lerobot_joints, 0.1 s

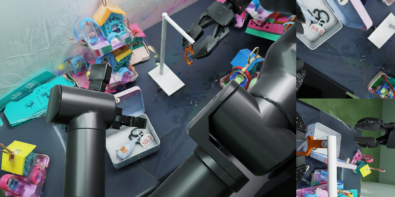R joints 64 -129 -19 -122 -64 -22 9, 309 -38 270, 6 86 -50, 99 -9 -4, 24. L joints -15 68 -22 -128 36 73 -59, 276 237 217, -17 -51 -84, -80 -43 42, 43. Camera -22 469 1084, 33 -33 -89, -70 -71 0
{"right_j1.pos": 64.1, "right_j2.pos": -128.8, "right_j3.pos": -19.5, "right_j4.pos": -122.4, "right_j5.pos": -63.9, "right_j6.pos": -22.2, "right_j7.pos": 9.0, "right_grip.pos": 29, "left_j1.pos": -14.6, "left_j2.pos": 68.1, "left_j3.pos": -22.0, "left_j4.pos": -127.8, "left_j5.pos": 36.0, "left_j6.pos": 72.7, "left_j7.pos": -58.5, "left_grip.pos": 52}

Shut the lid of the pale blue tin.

{"right_j1.pos": 64.1, "right_j2.pos": -128.8, "right_j3.pos": -19.5, "right_j4.pos": -122.4, "right_j5.pos": -63.9, "right_j6.pos": -22.2, "right_j7.pos": 9.0, "right_grip.pos": 20, "left_j1.pos": -32.5, "left_j2.pos": 66.5, "left_j3.pos": -38.2, "left_j4.pos": -129.5, "left_j5.pos": 24.6, "left_j6.pos": 75.5, "left_j7.pos": -68.8, "left_grip.pos": 53}
